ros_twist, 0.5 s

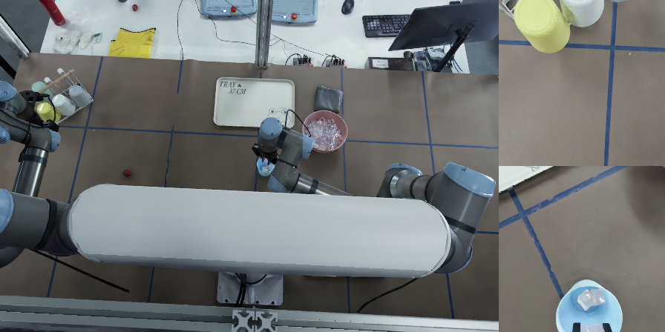R 433 -44 126, 1 0 -100, -44 -90 0, 23. L 457 840 230, -4 1 -100, 6 -100 -1, 88. Camera -173 14 1633, 36 1 -93, 4 -100 1

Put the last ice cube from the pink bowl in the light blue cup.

right_twist: {linear: {x: 0.001, y: 0.010, z: -0.031}, angular: {x: 0.00, y: 0.00, z: 0.00}}
right_gripper: {position: 0.000}
left_twist: {linear: {x: 0.000, y: 0.000, z: 0.000}, angular: {x: 0.00, y: 0.00, z: 0.00}}
left_gripper: {position: 0.088}
